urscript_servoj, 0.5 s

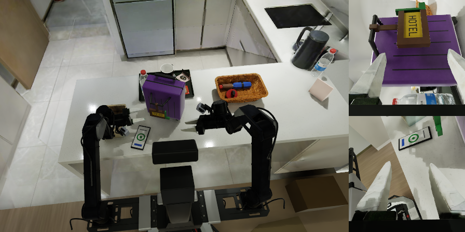R joints 17 117 -44 -36 55 -10, 344 -72 162, 19 92 -35, 86 -33 -40, 50. L joints -2 149 -67 -84 -83 91, 452 155 137, 10 -99 1, -1 -1 -100, 85. Camera -155 9 1018, 55 -3 -83, -9 -100 -2
servoj([0.2936, 2.0489, -0.7647, -0.6252, 0.9521, -0.1750]) # right
rq_move(126) # right
servoj([-0.0337, 2.6015, -1.1651, -1.4652, -1.4425, 1.5911]) # left
rq_move(36) # left

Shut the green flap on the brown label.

rq_move(125) # right
servoj([-0.0249, 2.5974, -1.1649, -1.4588, -1.4535, 1.5898]) # left
